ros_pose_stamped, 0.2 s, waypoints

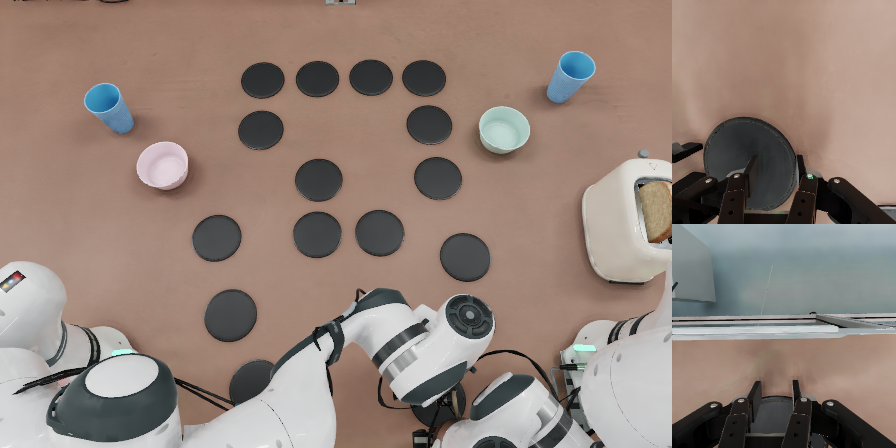R -141 -173 11, 5 1 -100, -1 100 1, 36. L -38 -164 15, -18 0 -98, 98 1 -18, 42. Camera -90 17 1032, 36 1 -93, -1 -100 -2
right_pose: {position: {x: -0.1411, y: -0.1731, z: 0.0115}, orientation: {x: -0.005, y: 1.000, z: 0.006, w: 0.026}}
right_gripper: {position: 0.0358}
left_pose: {position: {x: -0.0379, y: -0.1642, z: 0.0146}, orientation: {x: -0.702, y: -0.706, z: 0.064, w: 0.066}}
left_gripper: {position: 0.0423}

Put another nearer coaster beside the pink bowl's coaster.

right_pose: {position: {x: -0.1398, y: -0.1742, z: 0.0094}, orientation: {x: -0.005, y: 1.000, z: 0.003, w: 0.026}}
right_gripper: {position: 0.0359}
left_pose: {position: {x: -0.0481, y: -0.1599, z: 0.0410}, orientation: {x: -0.703, y: -0.701, z: 0.096, w: 0.075}}
left_gripper: {position: 0.0420}
